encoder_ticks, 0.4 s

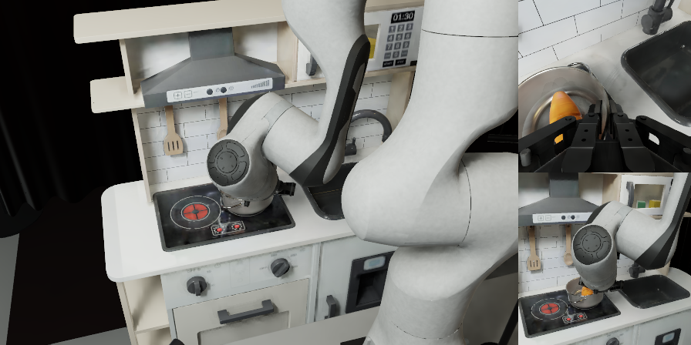R joints -14 14 38 -153 -109 133 110, 426 97 57, 61 -39 -69, -54 -84 0, 8. Camera -401 340 738, 78 -20 -60, -26 -97 -1
1884,2213,2480,309,809,3561,3302,8

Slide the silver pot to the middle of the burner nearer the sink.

1885,2240,2474,316,789,3547,3312,0
